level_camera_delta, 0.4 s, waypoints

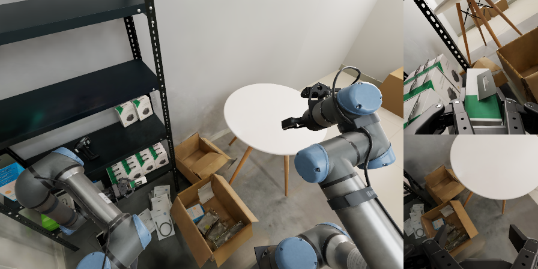R 347 552 515, -2 86 52, 100 0 5, 88. L -452 1241 650, 77 28 57, 40 49 -78, 43. Camera 1759, -1 75 66, 100 1 0

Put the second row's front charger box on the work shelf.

L515483489500500500460
